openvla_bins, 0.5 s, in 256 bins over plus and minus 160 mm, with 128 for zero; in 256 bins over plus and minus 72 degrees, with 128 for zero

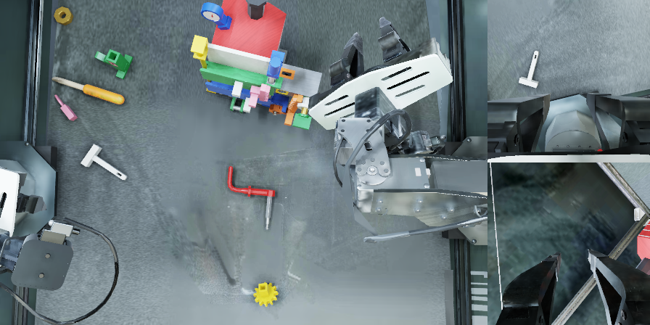R 160 -159 446, 20 -83 52, -69 26 68, 29. L -288 84 491, 5 8 100, -26 96 -7, 37. Camera 719, -1 -8 -100

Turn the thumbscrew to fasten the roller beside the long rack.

80 204 187 144 179 115 126 128 128 128 128 128 128 158
